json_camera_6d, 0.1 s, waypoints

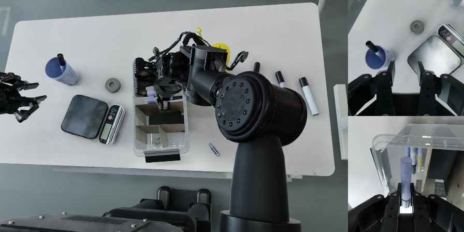R -49 -72 775, -26 11 96, 7 99 -9, 16. L -382 -67 725, 39 -23 89, 54 84 -1, 38. Camera 851, -16 -25 -95
{"right": {"position": [-0.049, -0.072, 0.775], "rotation": [0.962, -0.040, 0.269, 0.068, 0.993, -0.094], "gripper": 0.016}, "left": {"position": [-0.382, -0.067, 0.725], "rotation": [0.748, -0.485, -0.453, 0.539, 0.842, -0.012], "gripper": 0.038}}

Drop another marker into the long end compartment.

{"right": {"position": [-0.049, -0.070, 0.775], "rotation": [0.962, -0.040, 0.268, 0.067, 0.993, -0.095], "gripper": 0.030}, "left": {"position": [-0.382, -0.067, 0.725], "rotation": [0.748, -0.485, -0.453, 0.539, 0.842, -0.011], "gripper": 0.039}}
